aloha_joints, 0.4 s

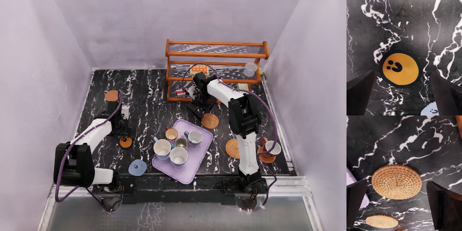R joints 24 124 99 -59 -5 -27, 380 -144 41, 8 12 -99, 77 -64 -2, 89. L joints -6 77 42 -35 1 0, 249 279 44, 36 -6 -93, -11 -99 2, 90. Camera -185 0 942, 52 3 -85, 0 -100 -3
[-0.098, 1.339, 0.741, -0.604, 0.026, 0.004, 1.00, 0.420, 2.159, 1.734, -1.022, -0.080, -0.463, 0.99]

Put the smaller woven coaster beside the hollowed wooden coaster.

[-0.099, 1.335, 0.743, -0.617, 0.017, 0.001, 1.00, 0.428, 2.173, 1.731, -1.004, -0.072, -0.454, 1.00]
